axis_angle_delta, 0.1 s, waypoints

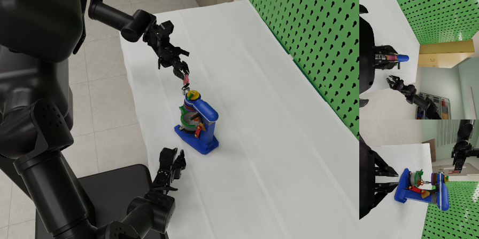R 377 -85 75, 51 80 -32, 84 -54 0, 15. L 451 124 284, 35 -91 -24, -93 -36 0, 14. Camera 242 -662 1050, 14 60 -79, 97 -23 0

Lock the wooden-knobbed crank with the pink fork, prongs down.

right position: 0.0 0.0 0.0; gripper: 1.6
left position: 0.0 0.1 -1.0; rotation: 0.94 0.33 -0.01 0.4; gripper: 0.1
